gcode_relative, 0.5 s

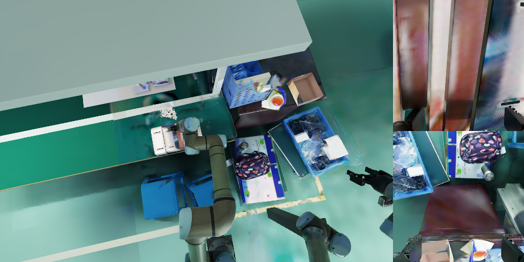R 372 -370 405, 47 1 -88, 2 100 2, 87. L 794 456 94, 22 32 -92, -13 95 30, 88. Camera 461 381 1378, 22 -3 -97, -16 -99 0

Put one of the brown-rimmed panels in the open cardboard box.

T2 G91 G1 X-17.2 Y-0.8 Z0.5
